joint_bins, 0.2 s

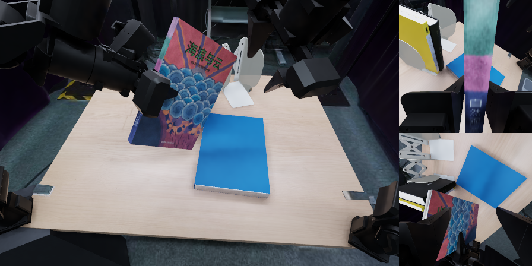R joints -5 86 99 -80 3 120, 193 -124 269, 26 27 -93, -87 -36 -35, 71. L joints 3 74 59 -23 0 -14, 193 42 215, 39 -69 -61, -77 -61 20, 16. Camera -119 -38 465, 64 4 -77, 6 -100 0

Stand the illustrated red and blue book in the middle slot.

139 131 154 116 142 133 213 119 141 137 131 107 171 0
